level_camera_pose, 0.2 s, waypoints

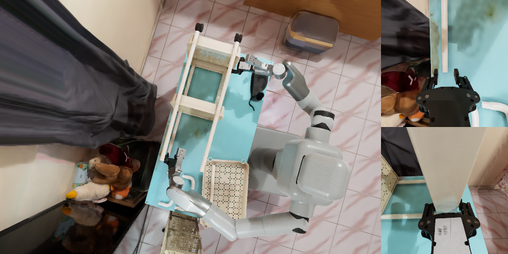R 211 1483 403, -89 37 25, 27 0 96, 48. L -114 1561 -92, -14 84 52, 92 31 -25, 37. Camera 1648, -1 100 5, 100 1 0
R553871351411537525527500596048 L471890227486584552592531475037

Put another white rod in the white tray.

R553871351410537525527500596004 L472892231486584552592531475038
